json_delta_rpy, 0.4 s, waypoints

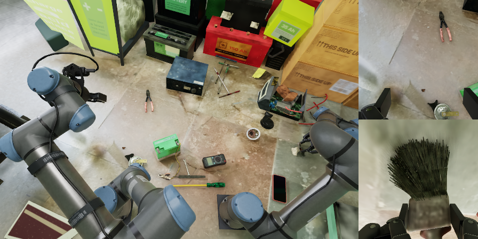R 385 -783 69, -9 56 -82, -99 2 12, 53. L 368 369 503, 45 0 -89, 4 -100 2, 88. Camera -115 5 1166, 52 -1 -85, 3 -100 3

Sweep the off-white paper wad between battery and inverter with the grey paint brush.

{"right": {"position": {"x": -0.3, "y": 27.5, "z": 2.9}, "rotation": {"roll": -0.7, "pitch": -0.2, "yaw": 0.5}, "grip": 0.15}}
